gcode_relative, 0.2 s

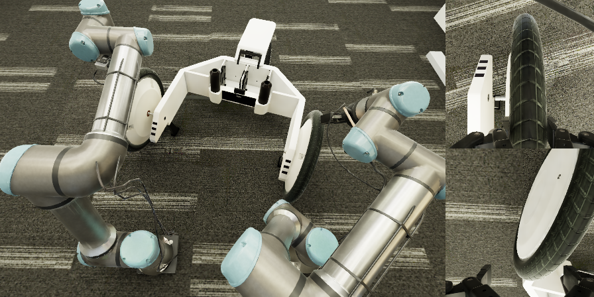R 377 -365 431, 46 3 -89, -3 100 2, 88. L 609 410 384, -1 -1 -100, 32 95 -1, 46. Camera -104 37 1076, 50 -1 -86, -1 -100 1

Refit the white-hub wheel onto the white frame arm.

T2 G91 G1 X-1.7 Y-3.3 Z-0.5 A-0.4 B0.1 C0.0 S5.1
